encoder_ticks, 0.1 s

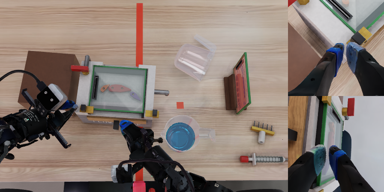R joints -4 32 -66 95 -67 -16 -23, 208 35 138, 75 62 -25, 29 3 96, 4. L joints 10 -61 23 102 -40 -24 13, 252 152 142, 49 -59 -64, -76 -65 0, 5. Camera 44 -13 896, 29 0 -96, -1 -100 0
2001,2407,1301,3133,1280,1865,1789,4,2162,1353,2310,3212,1596,1777,2197,5

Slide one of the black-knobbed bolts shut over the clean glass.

1949,2497,1331,3215,1362,1826,1787,4,2174,1327,2293,3224,1577,1778,2190,5
